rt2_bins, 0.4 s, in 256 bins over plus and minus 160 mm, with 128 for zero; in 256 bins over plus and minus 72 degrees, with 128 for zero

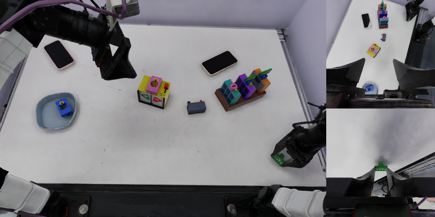R 152 -399 29, -2 0 -100, -79 -61 1, 39. L 326 78 305, 21 -79 -58, -96 -29 5, 95. Camera -2 8 698, 44 -3 -90, 0 -100 3

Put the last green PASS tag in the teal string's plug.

0 171 169 154 126 123 92 255 128 128 128 128 128 128 1
